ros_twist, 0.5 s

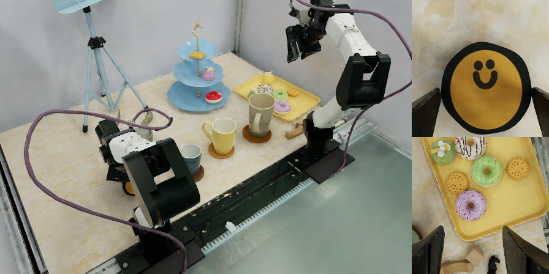R 228 -406 244, 68 -18 -71, -25 -97 0, 52. L 206 256 50, 39 -38 -84, -70 -71 -1, 82. Camera -439 467 797, 61 -44 -66, -59 -81 0

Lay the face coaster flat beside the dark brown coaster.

right_twist: {linear: {x: 0.000, y: 0.000, z: 0.000}, angular: {x: 0.00, y: 0.00, z: 0.00}}
right_gripper: {position: 0.052}
left_twist: {linear: {x: -0.005, y: -0.012, z: -0.003}, angular: {x: 0.00, y: 0.00, z: 0.01}}
left_gripper: {position: 0.042}
